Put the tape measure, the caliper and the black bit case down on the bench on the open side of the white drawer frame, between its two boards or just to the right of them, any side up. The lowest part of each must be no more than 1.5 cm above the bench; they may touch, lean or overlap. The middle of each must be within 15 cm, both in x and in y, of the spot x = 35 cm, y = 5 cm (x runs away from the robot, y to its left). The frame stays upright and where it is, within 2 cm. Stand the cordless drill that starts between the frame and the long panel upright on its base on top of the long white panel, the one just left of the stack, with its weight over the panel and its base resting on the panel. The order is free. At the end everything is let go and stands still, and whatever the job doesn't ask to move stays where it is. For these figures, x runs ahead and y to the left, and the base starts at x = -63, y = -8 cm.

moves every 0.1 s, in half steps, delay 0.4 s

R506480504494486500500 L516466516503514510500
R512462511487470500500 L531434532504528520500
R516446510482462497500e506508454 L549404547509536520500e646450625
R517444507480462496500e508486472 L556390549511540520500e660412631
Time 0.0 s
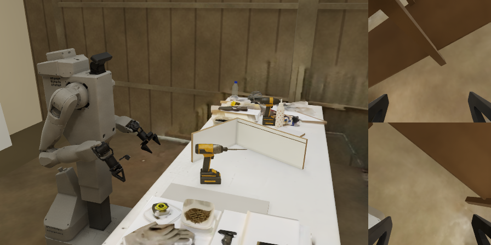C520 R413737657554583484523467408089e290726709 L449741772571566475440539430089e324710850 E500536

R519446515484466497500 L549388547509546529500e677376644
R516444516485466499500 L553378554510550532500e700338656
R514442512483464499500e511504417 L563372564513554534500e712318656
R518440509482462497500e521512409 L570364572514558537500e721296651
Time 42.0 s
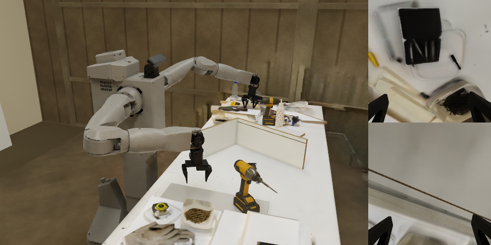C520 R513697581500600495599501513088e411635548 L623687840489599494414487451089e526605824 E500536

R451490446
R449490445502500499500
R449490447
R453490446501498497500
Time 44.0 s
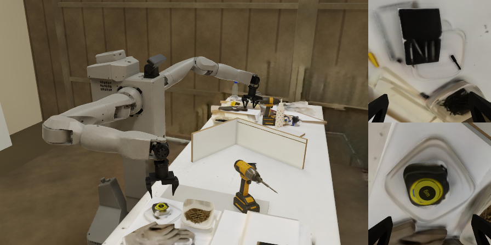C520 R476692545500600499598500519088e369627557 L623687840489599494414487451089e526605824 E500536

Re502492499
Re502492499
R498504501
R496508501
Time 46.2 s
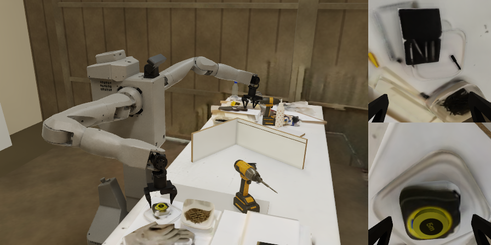C520 R475706548501600500596499527088e369626557 L623687840489599494414487451089e526605824 E500536

R501512502500500500469
R501506502500500500469
R500504500500500500482
R500504500500500500487
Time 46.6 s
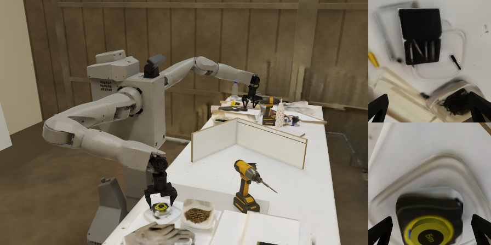C520 R475709548501600500596499528088e369626557 L623687840489599494414487451089e526605824 E500536

R500504500500500500487
R500504500500500500487
R500504500
R500504500
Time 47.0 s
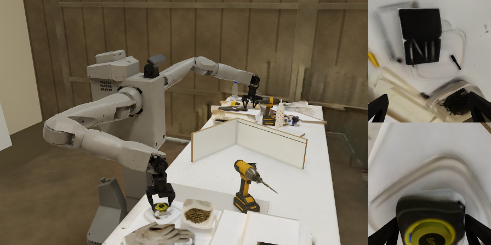C520 R475709548501600500596499527071e370626557 L623687840489599494414487451089e526605824 E500536

R500504500
R500504500
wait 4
R509464514
R517424528
R532432546500496500490
R549456556498494494490
R546488563499494498490
R546494569500492500490
R545496567500494500490
R546492565499494498490
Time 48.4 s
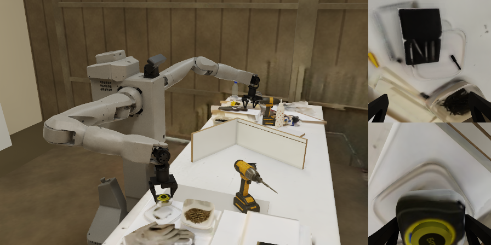C520 R478700554500600500596500527071e371627556 L623687840489599494414487451089e526605824 E500536

R546490565499494498490
R546490565499494498490
R547492567499494498490
R547494567499494498490
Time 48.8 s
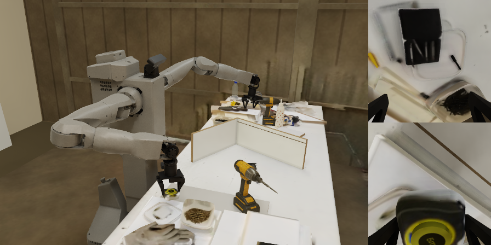C520 R486701568499600500595501530071e381630552 L623687840489599494414487451089e526605824 E500536

R546494565499494498490
R548494564499494498490
R548496564499494498490
R546496565499492498490
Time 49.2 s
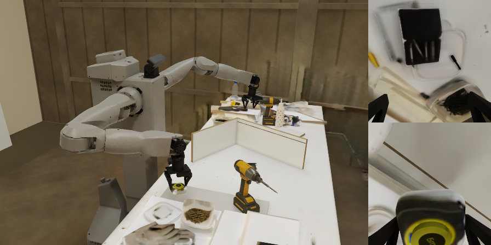C520 R493701579499600500595501532071e390633550 L623687840489599494414487451089e526605824 E500536

R544496566499492498490e569536499
R544498566499494498490e570540503
R544508570e575542505
R538522578503494503490
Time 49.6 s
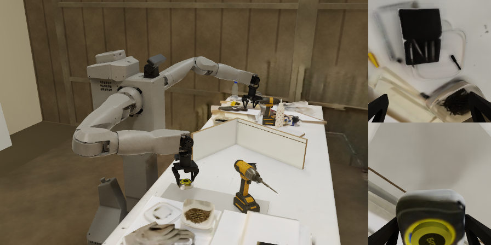C520 R502702590499600500594501534071e403637548 L623687840489599494414487451089e526605824 E500536

R538514572503492501490
R543506562
R545504561499496498490
R544504564499494498490
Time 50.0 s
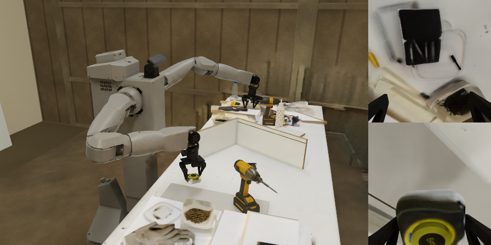C520 R510702603500600500593500537071e416643549 L623687840489599494414487451089e527605824 E500536

R544504566499494498490
R544504564
R545504561500496500490e579504523
R545502561499494498490e579498523
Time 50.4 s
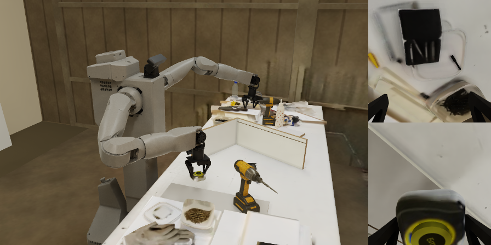C520 R519706617500600501592500540071e432650552 L623687840489599494414487451089e527605824 E500536

R551494561499494496490
R552494563501494496490
R546502565
R542504564
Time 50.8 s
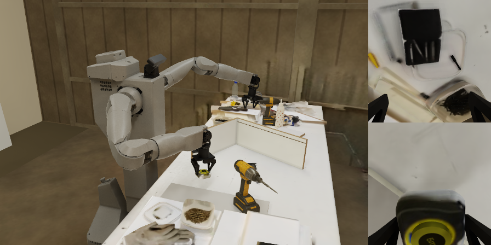C520 R525709627499600500591501541071e444653555 L623687840489599494414487451089e527605824 E500536

R542504564500496500490e574492535
R544504564500494500490e575484537
R549494562499494498490
R552492563499496496490
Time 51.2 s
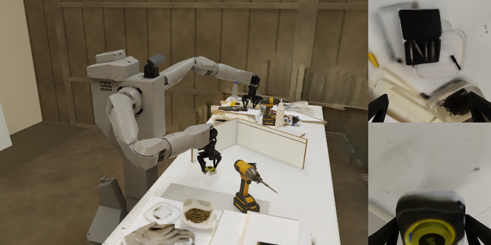C520 R534710639500600501590500543071e458655561 L623687840489599494414487451089e527605824 E500536

R546500563499496498490
R544504564499494498490
R544504564e562490547
R544504564e560488550
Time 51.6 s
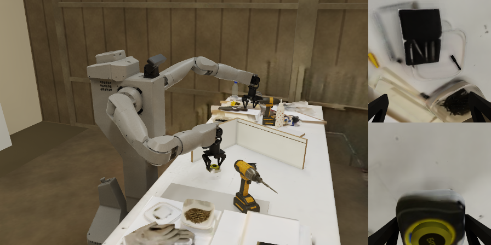C520 R543713652499600500589501546071e472655570 L623687840489599494414487451089e527605824 E500536

R546498563499496498490
R545496561501494497490
R528496541
R517510528
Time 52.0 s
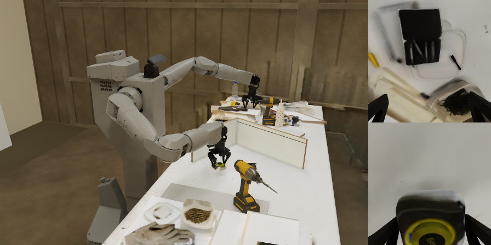C520 R549717663499600500588501548071e482656578 L623687840489599494414487451089e527605824 E500536

R514520518
R516524516
R508522518
R504510513
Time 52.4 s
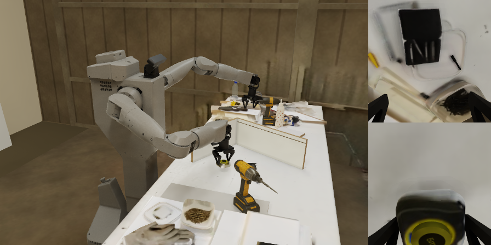C520 R556718673500600500587500550071e490657587 L623687840489599494414487451089e527605824 E500536

R504506505
R504506501
R506508498
R503510501
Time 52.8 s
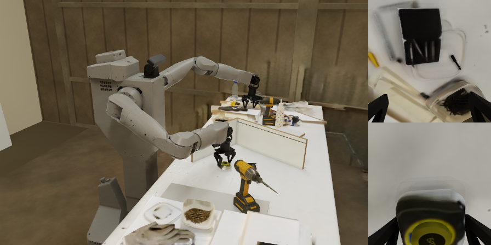C520 R558724676499600500587500550071e492659590 L623687840489599494414487451089e527605824 E500536

R501510502
R501510502
R503506501
R503502501500498500516
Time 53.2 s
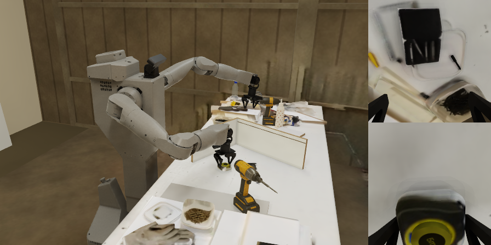C520 R559725676500600500587500550071e492660591 L623687840489599494414487451089e527605824 E500536

R502502499500498500516
R500502500500498500513
hold
hold
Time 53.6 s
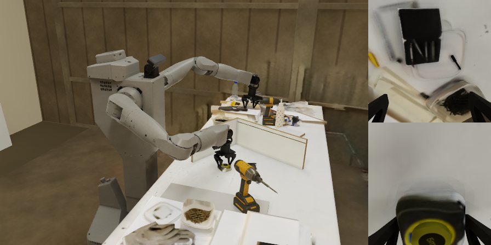C520 R559726676500600500587499550072e492661591 L623687840489599494414487451089e527605824 E500536

hold
hold
hold
hold
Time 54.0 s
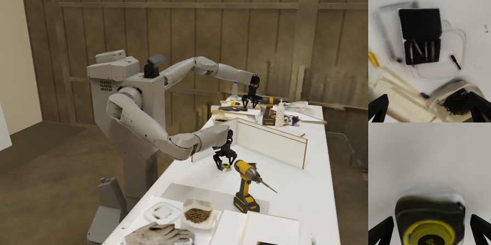C520 R559727676500600501586499550085e492661591 L623687840489599494414487451089e527605824 E500536

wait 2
R499470498 L499518504
R499440496 L498536507
R501422497 L495548510
R509438495 L492538509
R498456473504502494500 L493542511
R481462454507502496500 L499550509502500499500
R478480452506502498500 L502546506
R484494442507502496500 L495558510
